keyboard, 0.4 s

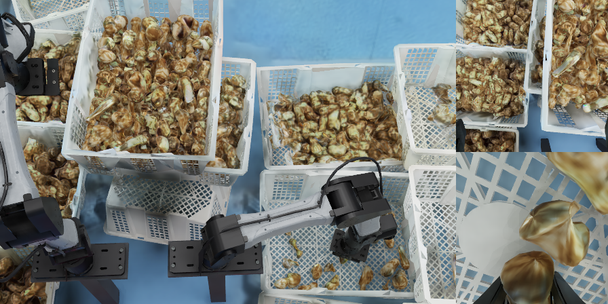R 334 1594 462, -2 100 -1, 94 1 -33, 31. L -386 925 613, -3 87 49, 100 1 5, 98. Camera 1627, 0 90 44, 100 0 0

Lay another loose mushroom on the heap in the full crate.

R> a8 r51 s2 j1 x3
